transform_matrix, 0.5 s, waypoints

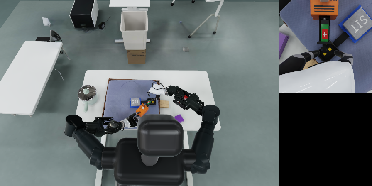R 470 -25 188, -21 15 -97, 60 80 0, 30, tips 9 154 164, 7 200 172, -6 152 121, -27 157 118, -48 161 114. L 351 62 161, 76 -61 21, 16 -14 -98, 41, tips 37 121 189, 41 177 195, 43 128 145, 61 132 143, 79 133 137. Camera -109 29 1241, 50 3 -86, 4 -100 -1
right matrix: -0.776 0.596 -0.206 0.470 0.576 0.803 0.152 -0.025 0.256 -0.001 -0.967 0.188; gripper: 0.030; thumb: 0.009 0.154 0.164; index: 0.007 0.200 0.172; middle: -0.006 0.152 0.121; ring: -0.027 0.157 0.118; little: -0.048 0.161 0.114
left matrix: -0.630 0.161 0.760 0.351 -0.777 -0.138 -0.614 0.062 0.006 -0.977 0.212 0.161; gripper: 0.041; thumb: 0.037 0.121 0.189; index: 0.041 0.177 0.195; middle: 0.043 0.128 0.145; ring: 0.061 0.132 0.143; little: 0.079 0.133 0.137

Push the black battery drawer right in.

right matrix: -0.774 0.596 -0.212 0.464 0.575 0.803 0.156 -0.022 0.264 -0.001 -0.965 0.167; gripper: 0.036
left matrix: -0.629 0.161 0.760 0.351 -0.777 -0.138 -0.614 0.062 0.006 -0.977 0.212 0.161; gripper: 0.000; index: 0.041 0.176 0.195
